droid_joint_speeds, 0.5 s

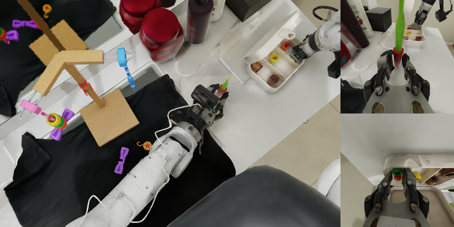R joints -122 36 59 -92 -156 16 -7, 295 -570 26, 22 3 -97, -13 99 0, 26. L joints 34 -93 13 -64 34 4 16, 332 -285 63, 26 -95 -18, -96 -27 3, 21. Camera 211 -7 980, 17 -13 -98, -61 -79 0

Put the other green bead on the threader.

[0.20, 0.13, -0.18, -0.12, 0.04, 0.06, 0.00, 1.00, 0.00, 0.00, 0.00, 0.00, 0.00, 0.00, 0.00, 1.00]
